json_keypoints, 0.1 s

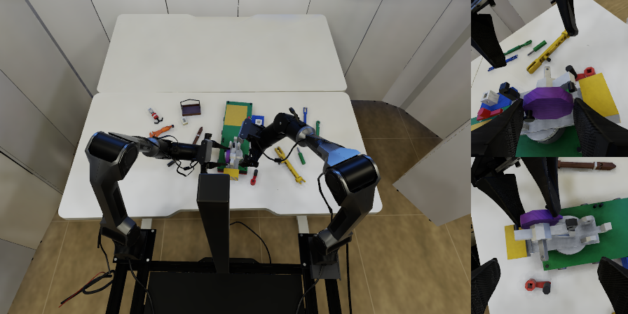R 294 -55 153, 8 50 -86, 98 -22 -3, 99. L 291 21 118, 17 -89 -43, -86 8 -50, 48. Camera -198 -17 968, 50 0 -87, 3 -100 2
{"right": {"points": [284.9, -114.2, 256.5, 236.4, -41.8, 154.9, 352.4, -67.4, 150.7]}, "left": {"points": [270.7, 127.0, 169.8, 261.6, 23.2, 101.1, 320.5, 18.0, 135.1]}}

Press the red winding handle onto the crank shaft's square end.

{"right": {"points": [282.0, -114.2, 257.4, 231.7, -45.5, 154.0, 348.7, -68.8, 150.4]}, "left": {"points": [271.4, 126.0, 169.8, 266.6, 21.8, 103.9, 316.0, 17.2, 132.5]}}
